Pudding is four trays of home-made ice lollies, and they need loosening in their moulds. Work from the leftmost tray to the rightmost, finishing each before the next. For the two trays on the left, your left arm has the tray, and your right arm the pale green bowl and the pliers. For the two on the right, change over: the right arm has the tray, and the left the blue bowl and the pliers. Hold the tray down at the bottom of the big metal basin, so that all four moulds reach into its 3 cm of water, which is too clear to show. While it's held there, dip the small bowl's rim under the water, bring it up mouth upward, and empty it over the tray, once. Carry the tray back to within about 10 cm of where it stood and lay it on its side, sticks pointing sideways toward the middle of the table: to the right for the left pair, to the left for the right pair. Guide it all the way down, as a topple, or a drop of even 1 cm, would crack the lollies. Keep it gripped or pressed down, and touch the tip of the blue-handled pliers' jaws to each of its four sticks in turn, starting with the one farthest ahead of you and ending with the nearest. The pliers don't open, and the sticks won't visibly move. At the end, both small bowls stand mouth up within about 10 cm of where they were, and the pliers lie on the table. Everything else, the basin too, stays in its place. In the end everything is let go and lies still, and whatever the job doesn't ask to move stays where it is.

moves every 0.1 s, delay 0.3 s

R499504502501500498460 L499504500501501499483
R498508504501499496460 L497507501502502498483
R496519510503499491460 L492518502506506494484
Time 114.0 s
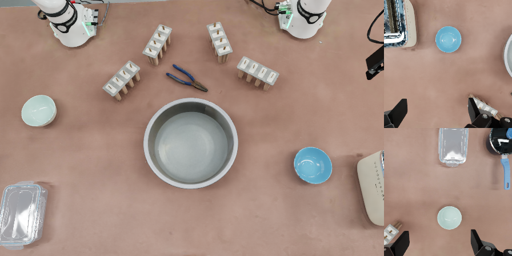C572 R347645313496600501401496489089e354594430 L609644325500600499400500501088e618593443

R494529515504497485464 L488527504509510491500
R490542522505496478480 L481540505514516486500
R486551526504495474488 L477549506517520484500
R483557528501494472500 L472555506520524484500
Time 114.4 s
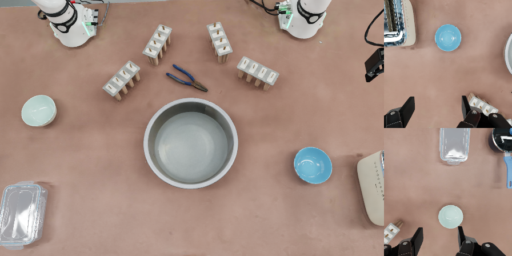C572 R346648315500600504401500489051e354594430 L608647325501600501400501503071e617594441

R483560528497494472500 L469556506523527485500
R484562526492493473500 L467555506525531488500
R484562524487494474500 L465553506526533490500
R484562522482494478500 L462552506528536495500
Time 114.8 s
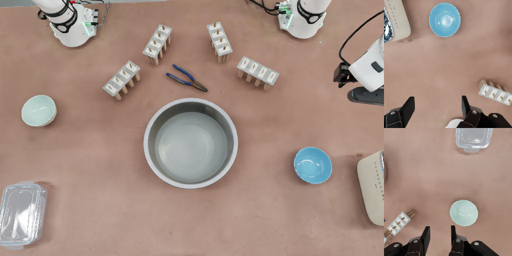C572 R341663322524597510404525485034e351594431 L600663329517597517404513523071e614596432

R484562521478495480500 L461552507530538498500
R484562520474495484500 L460550508531540503500
R484562519471496487500 L461550508531541507500
R484563519470497491500 L462547509531541512500
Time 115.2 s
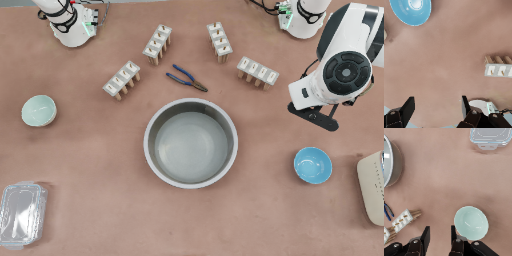C572 R334684328547588503415546475034e347594432 L588682334533588534418508557071e608603418

R484564519470498494500 L464544510532541515500
R486563518472499498500 L467540511531541517500
R486562516474500500500 L468538512531540519500
R488556514478500502500 L470536513530540522500
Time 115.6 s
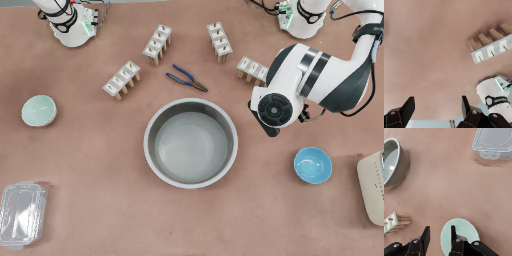C572 R327704334559579483424548457034e345594433 L575700339542578546450478584071e602613405

R489551513481500504500 L472534514530539523500
R490544511484500505500 L475532514529538525500
R491540509486501505500 L477531515529538527500
R492534508488501505500 L479529515528537529500
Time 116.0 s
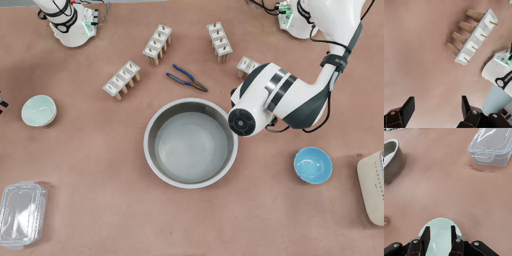C572 R323723339561571464425537445034e342596429 L565713345545573552494445583071e598621398

R493530507490501505500 L481528515527537530500
R494521506493501504500 L485526516527536531500
R495515504494501503500 L488525519526537531500
R497507501496501502500 L491523522526536532500
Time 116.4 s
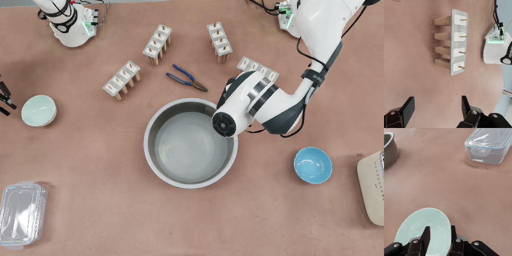C572 R321735342558568455424526441034e340598422 L557723351546570555540428557071e596627394

R498502499497501501500 L492522524525536533500
R498499499497501501500 L495519525524536533500
R498499498497501501500 L496517525523536533500
R498499498497501501500 L498514524521534532500
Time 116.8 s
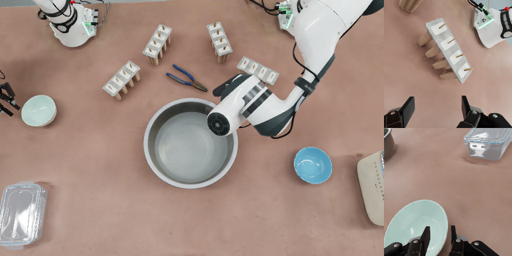C572 R320740344557567453423523440034e338600418 L552731358543569558577438516071e598631390

R498499498497502501500 L499512523520532531500
L501510520517528527500
L502509517514524523500
L502506512510518517500
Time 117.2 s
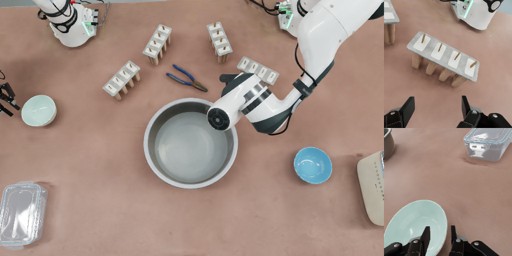C572 R320740343557567452423522440034e338600418 L549736365540569560592469475071e603632389

L501505509507513512500e520509491
R501498500 L501503504503508508500e517508493
R501498500 L501502502502505505500
R501498500 L502501501501503503500
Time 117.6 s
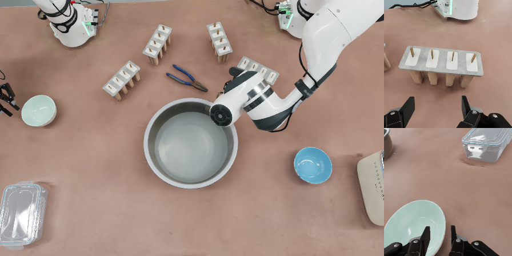C572 R319741344556567450422520440034e338600418 L549738370538569562588494452071e608632387

R502498500 L503500500500503502500
R501498500 L502499500500503502500
R501498500 L502499500500503502500
R501497500 L502499500
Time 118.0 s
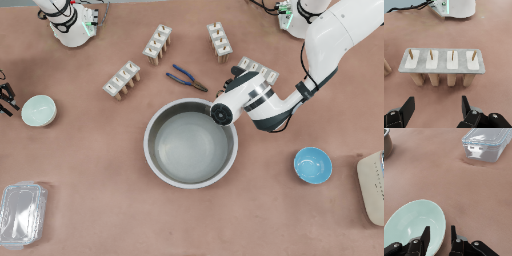C572 R319741344556567450422520440034e338600418 L549739371537569562586499450071e610634386

R500497500 L503500500
R500497500 L502501500
R500497500
R501498500
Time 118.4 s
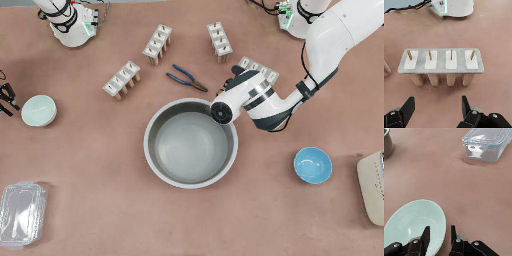C572 R319741344556567450422520440034e338600418 L549739371538570561585500448071e611634386

hold
hold
hold
hold
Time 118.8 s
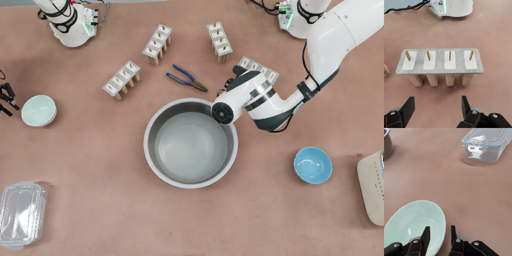C572 R319740344556566450422520440034e338600419 L550739371537570561585500447071e612634386

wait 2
R501502498 L501501501
R502505497 L502503503
R505511495 L505508508
R508517493 L508513513e514504496
R510524491 L512519519e520505495
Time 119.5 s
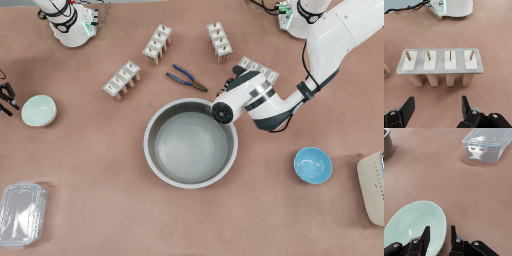C572 R320740343555566450422520441034e338600419 L550739371538570561585500447071e612634386

R511531490 L514523524
R510536490502498500500 L514526526
R509538490502497500500 L514526526
R505535490502497501500 L512524524
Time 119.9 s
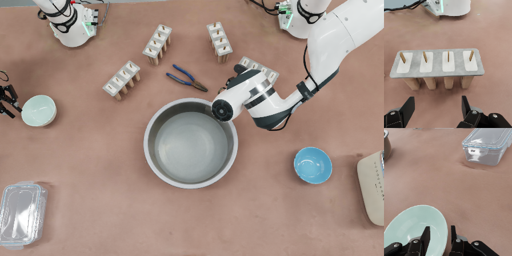C572 R323742341555565448421520442034e339600417 L552743375539570560584500445071e615635385

R503532489502498501500 L511521522e518507496
R500527490 L510519519498498499500e517508496
R500522491 L509517518499498499500
R498518492 L507515516499497499500
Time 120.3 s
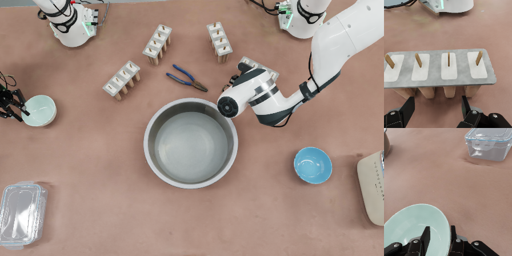C572 R326748340556565448422521441034e338603413 L556750381538569561584501445071e619636384

R498515493 L506514514499497499500
R498514494 L504510511499497499500
R498514495 L503508509499497499500
R498514495 L502505506499497499500e508505498
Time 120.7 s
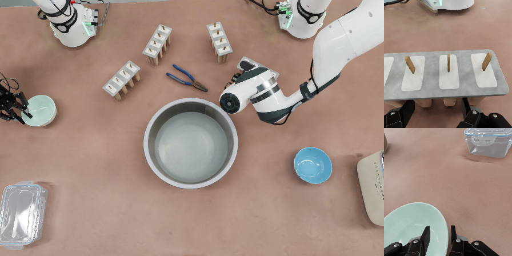C572 R327750339556565449421521442034e338604409 L559755385539570560583501445071e622638383

R498514495 L502504504499497499500e508504498
R498513496 L501503504499497499500
R498511498 L500503504499497499500
R498507500 L501502504499497499500
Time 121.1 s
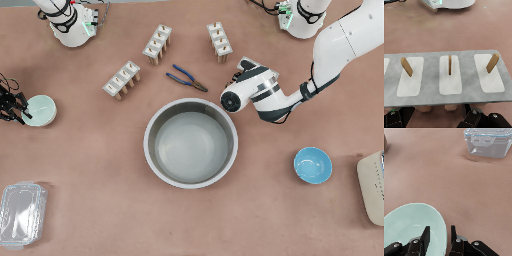C572 R327751338555566449422521441034e338605409 L560756387539570560583501445071e623639383

R498502501 L501502504499497499500
R498498501 L500502504499497499500
R499495501 L500501503
R501494500
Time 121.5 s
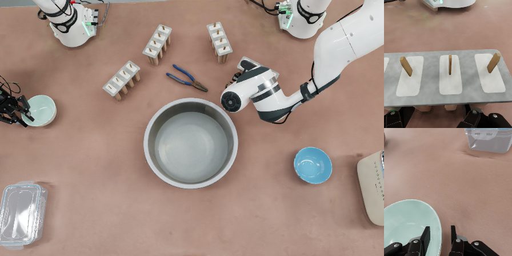C572 R327755337556567451422521440034e337607405 L560756387539570560584501445071e624639383

R502495500
R503495500
R503495500
R503495500
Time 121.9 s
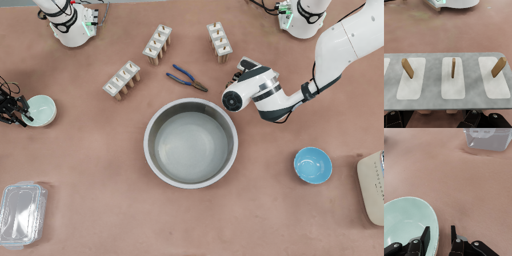C572 R326755337555567451422520441034e337608404 L560757388538570561585500447071e625639383

R502495500
R501496501
R501496501
R501497502
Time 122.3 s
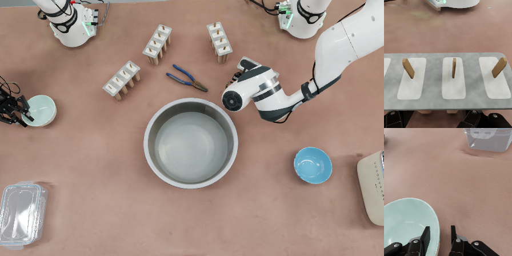C572 R326755337556567451422521440034e337608405 L560757388538570561585500447071e625639383

R501498502
R501499503
R501500502
hold
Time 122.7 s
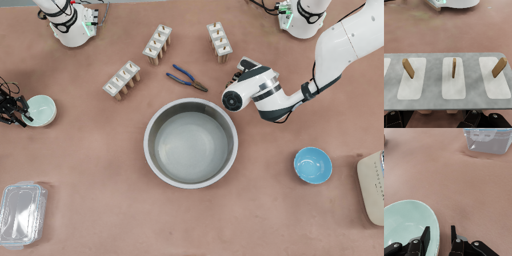C572 R326754337556566450422520440034e337607405 L560757388538570561585500447071e625639383

hold
hold
hold
R500500500500500500465 L500500499500500500460
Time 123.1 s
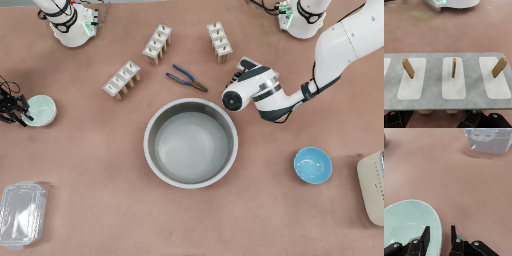C572 R327754337556566450422521440034e338607405 L560757388538570561585500447071e625639383

R500500500500500500466 L500500499500500500460
R500500500500500500467 L500500499500500500460
R500500500500500500484 L500500499500500500460
R499501500500500500492 L500500499500500500460
R499502500500500500493 L500500499500500500460
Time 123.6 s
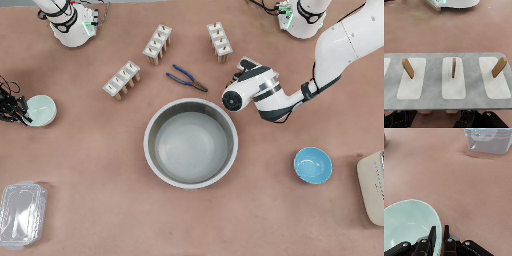C572 R327754337556566450422521440012e338607406 L560757388538570560585500447061e625639383

R499502500500500500493
R499502500
R499502500
R499502500
R499502500
R499502500
R499502500
R499500500 L500498499
R499498500 L500496499
R499489500 L500485499
R499479500 L500474499
R503464498502500501493 L500453500
R507450498504499501493 L502435500
R518440493509500502493 L501419502501496497490e511461523
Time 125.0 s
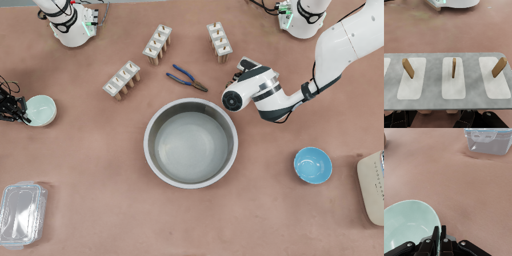C572 R327753337556566450422520440007e338606407 L559756388538570560585500447061e625639383

R527436489512500504493 L499412503500492495490e509457527
R540439483515501507493 L490413501500483493490
R548445478516501509493 L480416498500475491490
R553452474516501512493 L465425488501464492490
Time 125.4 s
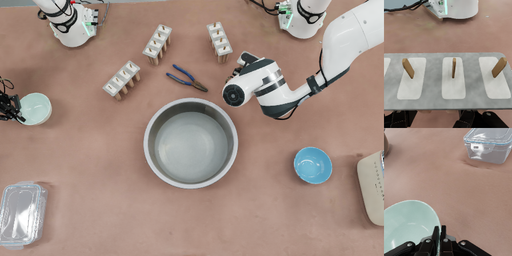C572 R327743335556568453422523441007e341602414 L558742386536571560586500449061e628634386

R554458470515501514493 L453431479501457494490
R553463467512502517493 L443444466501453499490
R552466463509502519493 L436455456501451503490
R553468459505502521493 L434470446502451508490
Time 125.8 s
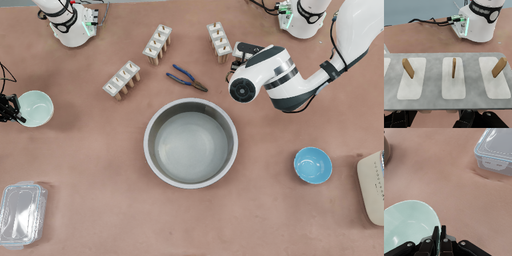C572 R343726327548581467420525446007e349595428 L549718383520570568597492479061e630625392

R555470457502501521493 L434481440503452510490
R559472457499501521493 L437493435503453511490
R562474457497501521493 L439500433504454511490
R567478458495502520493 L442510432505454510490
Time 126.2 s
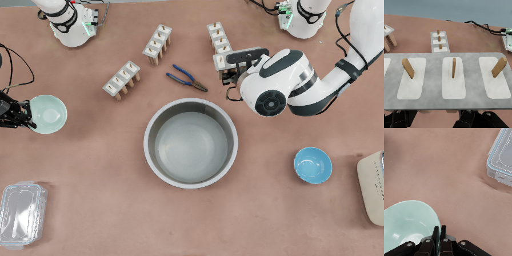C572 R357719320532591474416515448007e354594432 L532710369487572568597497523061e631624393

R571482459493502519493 L444517432506454509490
R577487460490502516493 L449530435507453504490
R582491461488501515493 L452539438507453501490
R588494465486501512493 L459545445506453497490
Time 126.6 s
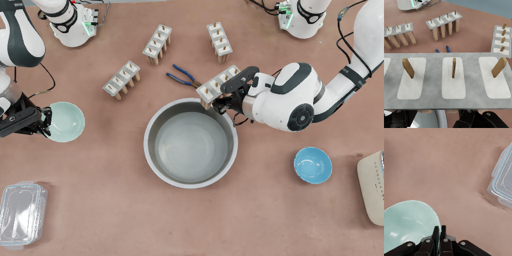C572 R376712311511595472415495448007e358594432 L516713346451571550576507565061e632627392

R592496469484501509493 L464548449506454494490e458508492
R594498475481501505493 L473546460505460494490
R594499479480501503493 L480544467504466494490
R593500485479500500493 L487540478503477496490
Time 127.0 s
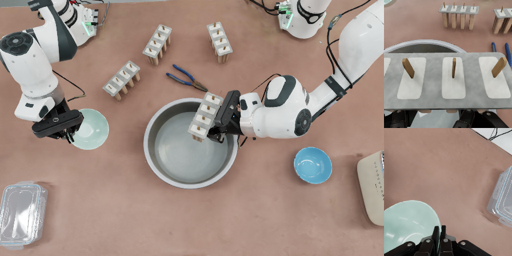C572 R402709304493591460417472452007e364596426 L504729323432571519530504595061e626633387

R591501489478500497493 L492538485503484498490
R586501493477500495493 L495533489502491500490
R580501497477500494493 L495529490502494502490
R569500498480500494493 L494522490502496502490
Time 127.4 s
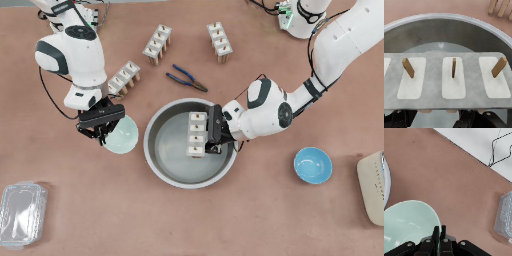C572 R425709303490583444417462458007e370598422 L500743316434575503505501600061e617636384

R560498498482500494493 L493517491501497502490
R545497495486500495493 L492512491
R534496494489500496493 L492509492
R523496492493500498493 L493506492
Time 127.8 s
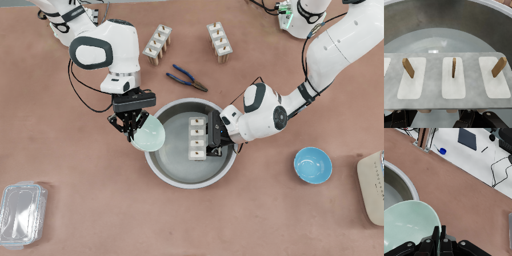C572 R446711306495570429415459466007e378601419 L501753316434575501500499600061e615641382

R516495491495500498493 L494507493
R513495491496499498493 L495508494
R512496492496499498493 L495508495
R512497493496499499493 L496508495
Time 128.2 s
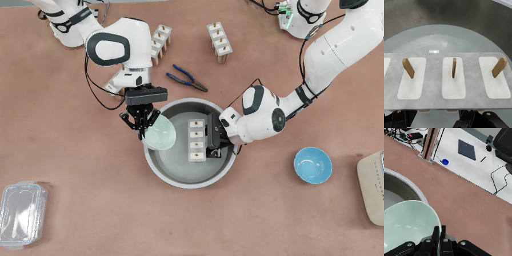C572 R453711307496565424414459470007e381602418 L500755315434575500499499600061e614643381

R513497494496499499493 L496508495
R512498495497499499493 L496508495
R509499496 L496508495
R504500498 L496508496
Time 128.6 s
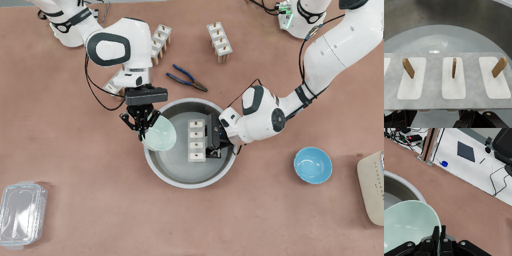C572 R454710306497563423414459470007e382603418 L500755315434575500499499600061e614644381

L497508497
L498507498
R498499501 L499507499
R499499501 L499507500
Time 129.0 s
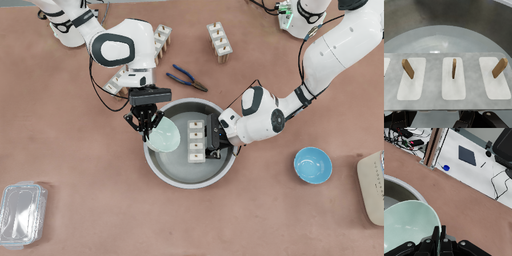C572 R457710305498562421414459470007e383604417 L499756314434575499499500600061e614644381

L499507500
L499507500
L499507500
L499507500
L499507500
L499507500
L499507500
L499507500
L499507500
L499507500
L499507500
L499507500
L499507500
L499507500
L499507500
L499507500
R500502501500501502493 L499507500
R501505502499501503493 L499507500
R505515502498501508493 L499507500
R510525503498501512493 L499507500
R515538503498500515493 L499507500
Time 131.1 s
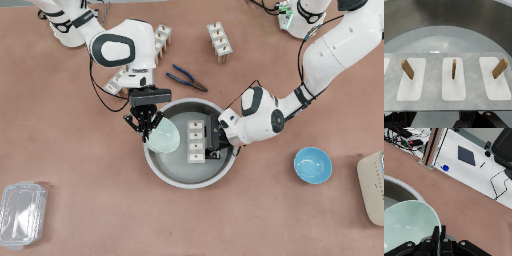C572 R456710305497561421414458471007e384604417 L499756314433575499499500600061e614645381

R520548500498499516493 L499507500
R522552496498499515493 L499507500
R522553493499499513493 L499507500
R520549491500499510493 L499507500
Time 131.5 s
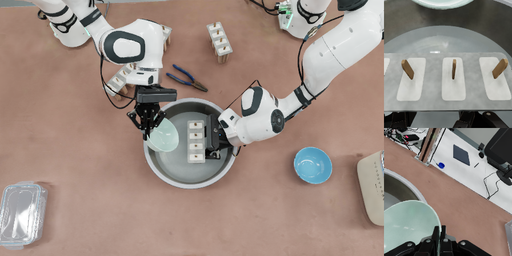C572 R457715308488557419419447475007e388607416 L499756314433575499499500600061e614645381

R519544491500499508493 L499507500
R515534491500499506493 L499507500
R512526492500499504493 L499507500
R509518494501499501493 L499507500
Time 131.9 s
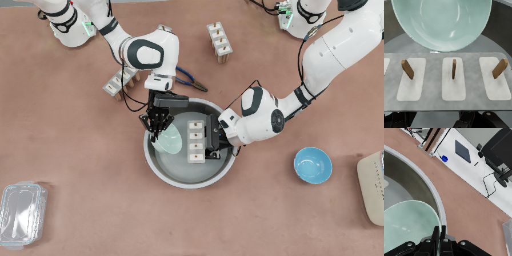C572 R461727309482554418424439476007e396613412 L499756314433575499499500600061e614645381

R505512496502500497493 L499507500
R501505499502501492493 L499507500
R498501501503502488493 L499507500
R492491500503503486493 L499507500
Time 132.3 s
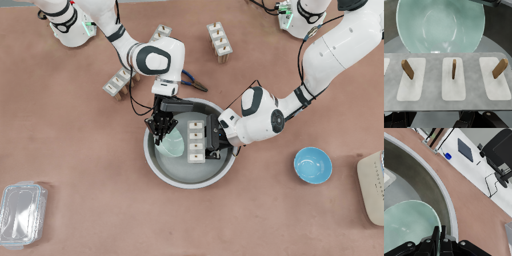C572 R463733308481553418426437476007e400617410 L499756314433575499499500600061e614645381

R485480500502504485493 L499507500
R481470499501505485493 L499507500
R479465499501506484493 L499507500
R481468498502505479493 L499507500
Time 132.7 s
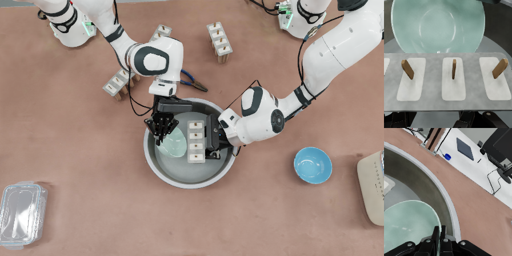C572 R463730307484556419418446479007e398615410 L499756314433575499499500600061e614645381

R483473497503505474493 L499507500
R487482496506504468493 L499507500
R490488495507503464493 L499507500
R494492496509502465493 L499507500
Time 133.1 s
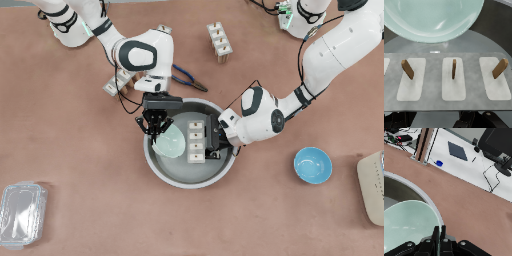C572 R460720305488557419410460485007e391610413 L499756314433575499499500600061e614645381

R498494497509502468493 L499507500
R503490499506501480493 L499507500
R507485501502501489493 L499507500
R514472503495500505493 L499507500
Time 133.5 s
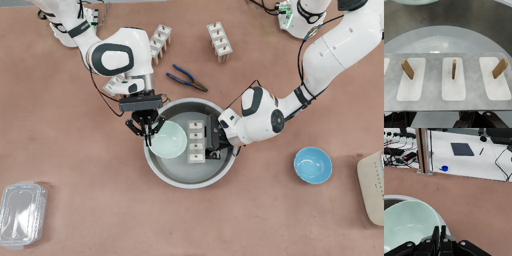C572 R458714303509564423401498486007e383606413 L499756314433575499499500600061e614645381

R518461504490500516493 L499507500
R522451506485500527493 L499507500
R526445509482500534493 L499507500
R528448511481500538493 L499507500
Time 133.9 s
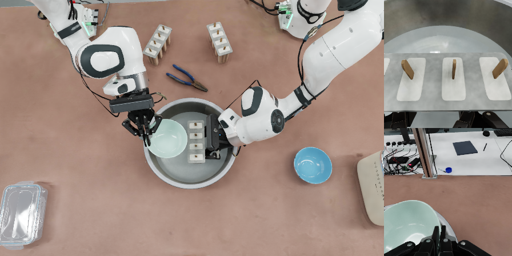C572 R459710302511562422401502487007e382604415 L499756314433575499499500600061e614645381

R528453511481501539493 L499507500
R531465511481501539493 L499507500
R534476509480500539493 L499507500
R541489508479499539493 L499507500
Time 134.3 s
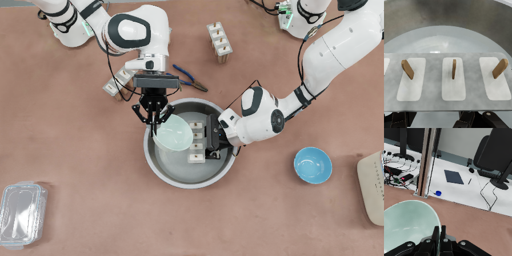C572 R466691305493543410406467491007e386603421 L499756314433575499499500600061e614645381

R546498508477499539493 L499507500
R548505508476499539493 L499507500
R548509509476499539493 L499507500
R542512506479499536493 L499507500
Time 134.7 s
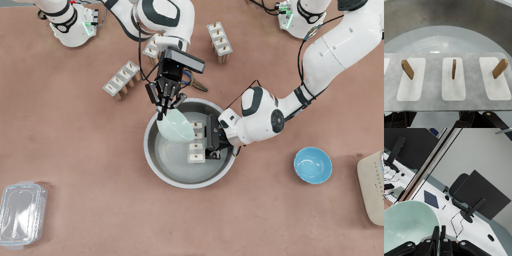C572 R476677313482509402429430507007e396608424 L499756314433575499499500600061e614645381

R536512504481500532493 L499507500
R526511499486501524493 L499507500
R518509496490501518493 L499507500
R511509494495502512493 L499507500
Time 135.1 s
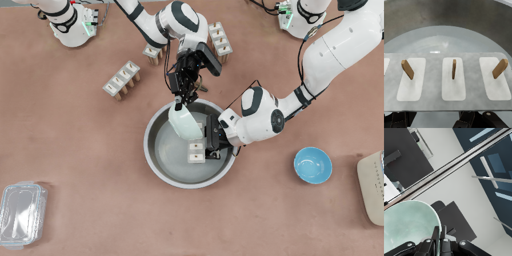C572 R487677318486480403452416524007e408617424 L499756314433575499499500600061e614645381

R506508493498502508493 L499507500
R504508493500502506493 L499507500
R504509493500502505493 L499507500
R503510494500502505493 L499507500
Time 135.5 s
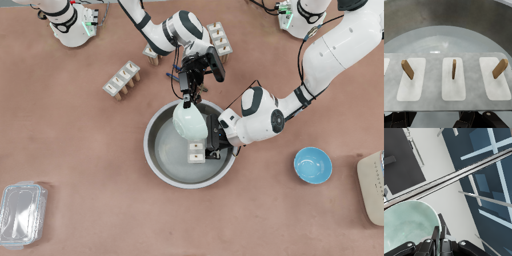C572 R491678320490467406464413534007e414623423 L499756314433575499499500600061e614645381

R503510494500501505493 L499507500
R503510495500501504493 L499507500
R503509496 L499507500
R503505497 L499507500
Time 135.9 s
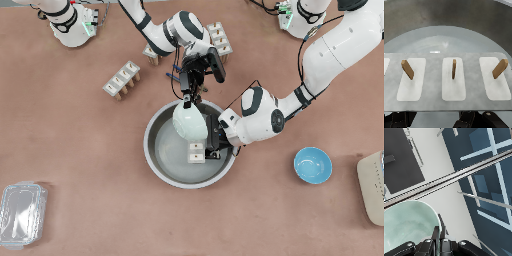C572 R491678319490467406467412535007e415624423 L499756314433575499499500600061e614645381

R502502498 L499507500
L499507500
L499507500
L499507500
